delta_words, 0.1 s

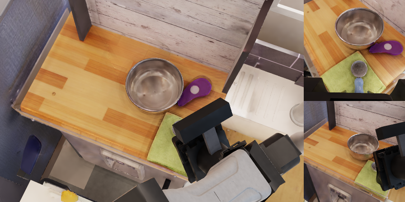R 81 740 147, -39 71 59, 86 4 51, 40. Camera 769, 0 95 32, 100 0 0

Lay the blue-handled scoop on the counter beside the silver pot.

R right 1 down 4 away 7 tipaway 1 tipright 1 open 1
